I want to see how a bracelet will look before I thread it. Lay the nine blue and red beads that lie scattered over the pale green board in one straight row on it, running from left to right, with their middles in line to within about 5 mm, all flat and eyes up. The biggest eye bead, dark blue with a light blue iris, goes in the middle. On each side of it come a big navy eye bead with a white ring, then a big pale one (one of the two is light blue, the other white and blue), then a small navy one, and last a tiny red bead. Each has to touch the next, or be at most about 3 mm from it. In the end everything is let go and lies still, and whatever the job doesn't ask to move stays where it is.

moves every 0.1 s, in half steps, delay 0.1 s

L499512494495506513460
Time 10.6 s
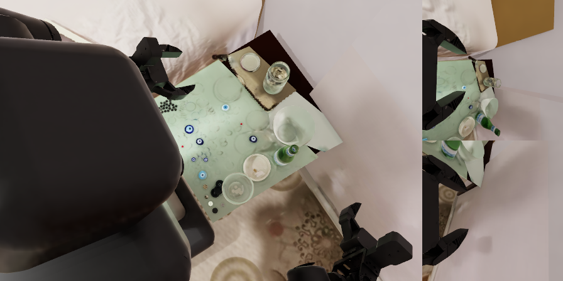C578 R604708247555559559573500432094e489669191 L490706341577556531536502407094e370641288

L497526487492514527460
L505518487491518529460e508530582
L505518487492518527466e517536588
L505518487496520526482
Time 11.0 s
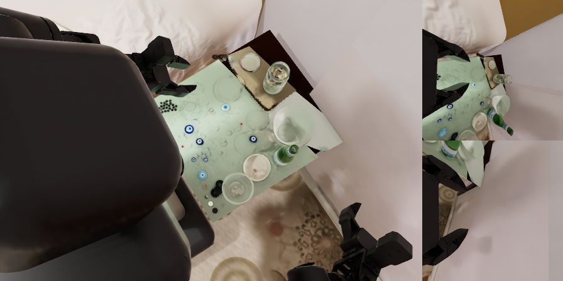C578 R604708247555559559573500432094e489669191 L488712338567572520527501404054e372645298

L505522481496522528491
L507522479496524526500
L509520479497524524500
L503524476498526526500
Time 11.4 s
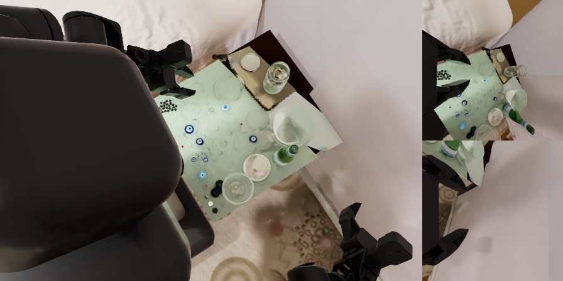C578 R604708247555559559573500432094e489669191 L487717334552585508511502401041e380653313

L503526476498526524500
L503526476501528523500
L500528473501528523500
L500528471501530521500
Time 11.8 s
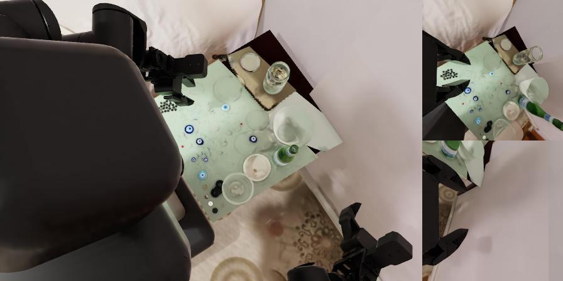C578 R604708247555559559573500432094e489669191 L487723329536593498492501400041e391657329

L500528475505530522500
L498528483507530522500e592468618
L498528481509534523500e603470604
L497530485512538521500e603474579
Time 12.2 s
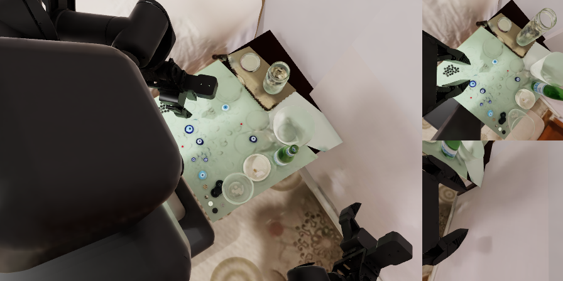C578 R604708247555559559573500432094e489669191 L486729321522597493471500404041e405655346

L500528482509536516500
L498526475509534514500
L498524473507534512500
L499516485504522507500
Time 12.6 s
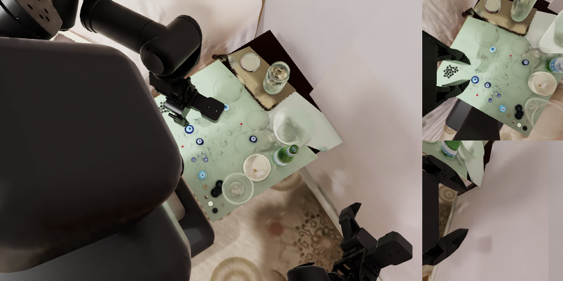C578 R604708247555559559573500432094e489669191 L485735316509599495448500415041e423651357

L499512487505518505500
L497514485504518507500e551488512
L498514483505518505500e551486510
L501512494505516503500
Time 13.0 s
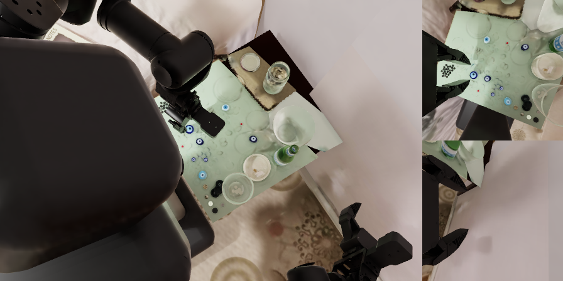C578 R604708247555559559573500432094e489669191 L484737313504600497436500423041e433649359

L499506496501508502500
L501506494501508502500
L498508491503510503500e534488506
L498508489503512503500e539484507
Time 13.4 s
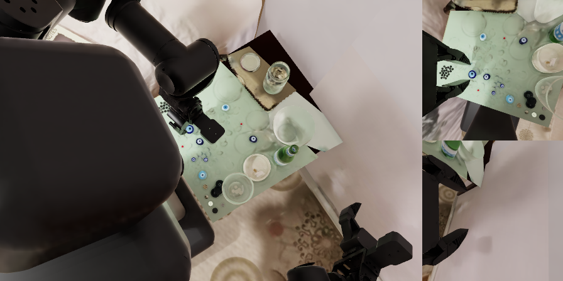C578 R604708247555559559573500432094e489669191 L484739311501600498431500428041e438648360

L501510496503512503500
L501506496502508500500
hold
hold
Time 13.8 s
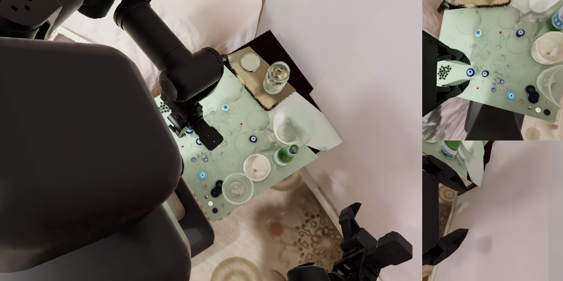C578 R604708247555559559573500432094e489669191 L484740310500600500426500433041e443646360

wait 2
L500506498
L500512498
L499514498
L498516500e523484507
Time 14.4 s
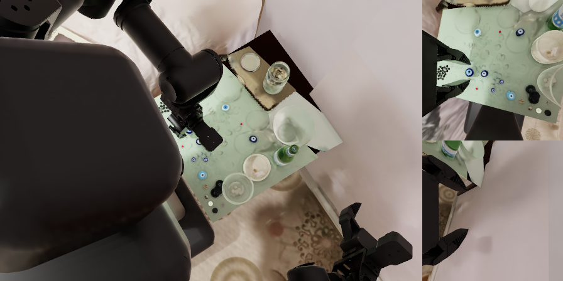C578 R604708247555559559573500432094e489669191 L484742309501600500426501433041e444646360

L498514500e526480510
L500514508
L499514504
L498512500
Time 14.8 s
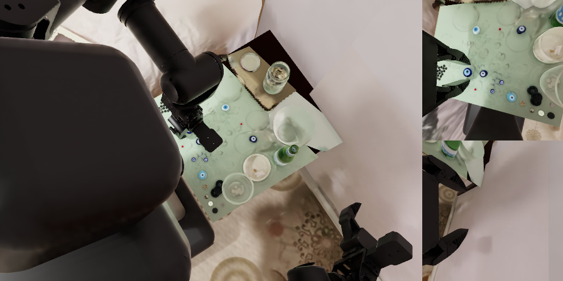C578 R604708247555559559573500432094e489669191 L484745309501600500426501433041e447644361

L498508500e519488505
L500506500e521484507
L502504509
L499504504
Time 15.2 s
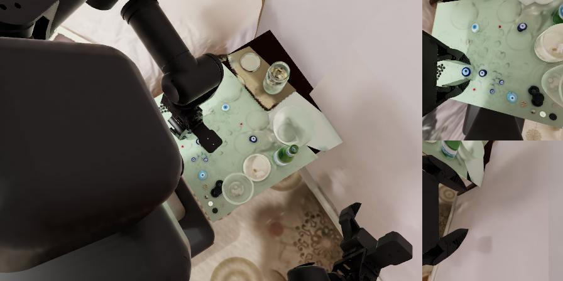C578 R604708247555559559573500432094e489669191 L484746309501600500426500433041e449642362

L498504500
L498504500e514490501
L498504500e516488502
L501504504
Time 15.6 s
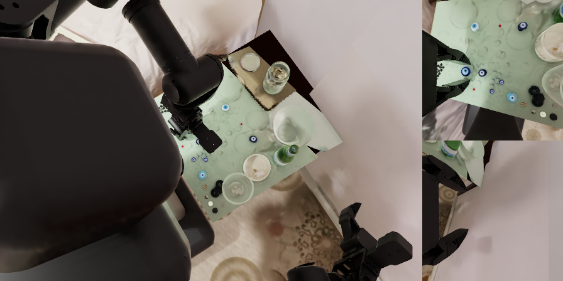C578 R604708247555559559573500432094e489669191 L484746309501600500426500433041e450641362

L501504502
L500504500
L500504502
L498506500
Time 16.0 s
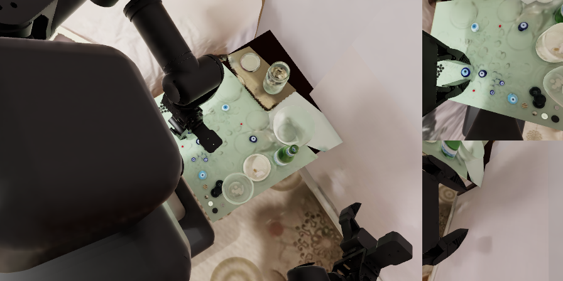C578 R604708247555559559573500432094e489669191 L484747309501600500426501433041e452641362

L498506500e512492501
L500500500
hold
hold
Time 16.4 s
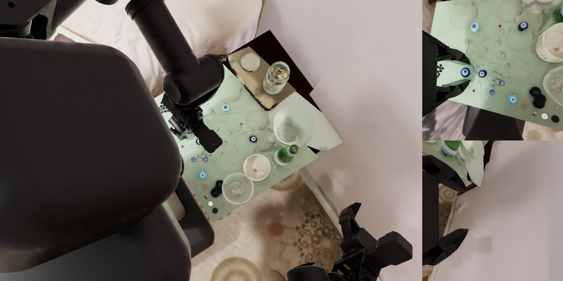C578 R604708247555559559573500432094e489669191 L484747309501600500426500433041e453639363

hold
L500498500500500500478
L500496500500500500478
L501496502500500500483
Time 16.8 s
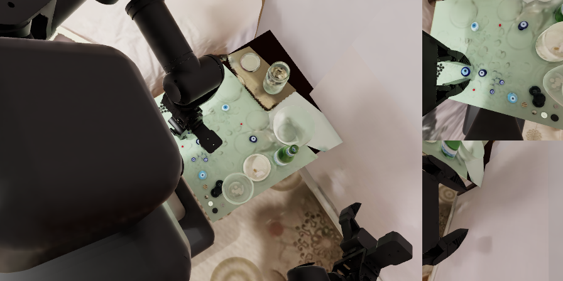C578 R604708247555559559573500432094e489669191 L484747309500600499426500433032e453639363

L503500505500500498492
L501500502500500498492
L500500500500500500492
L500484500
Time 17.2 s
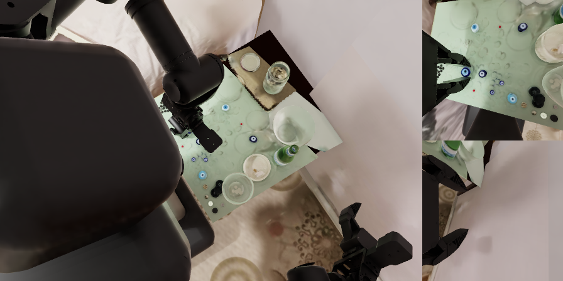C578 R604708247555559559573500432094e489669191 L484747309501600500426501433028e453639363

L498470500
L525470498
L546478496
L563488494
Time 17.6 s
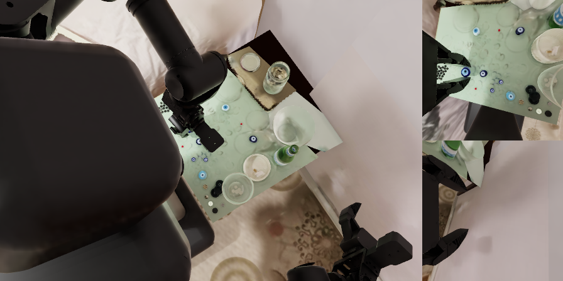C578 R604708247555559559573500432094e489669191 L486742309500600500426500433027e455638363

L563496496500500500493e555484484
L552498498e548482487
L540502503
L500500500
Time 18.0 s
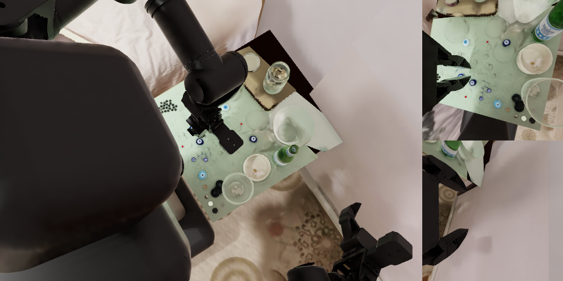C578 R604708247555559559573500432094e489669191 L497741307500600499426500433020e463635360

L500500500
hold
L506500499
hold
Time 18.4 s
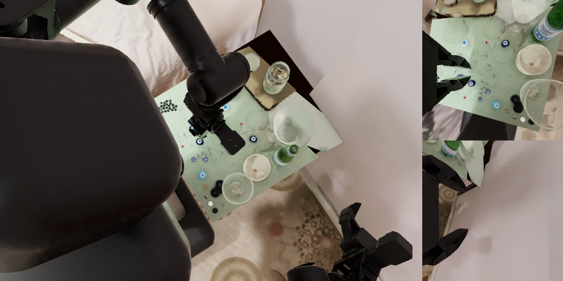C578 R604708247555559559573500432094e489669191 L498741307500600499426500433020e464635360

hold
L487502505500500500521
L473504508500500500521
L467506509500500500516
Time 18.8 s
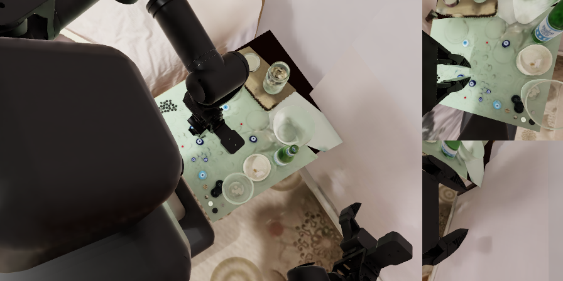C578 R604708247555559559573500432094e489669191 L496741308500600500426500433029e463635360

L479504501500500500506
L483502502
L481502502
L481504502e496492507
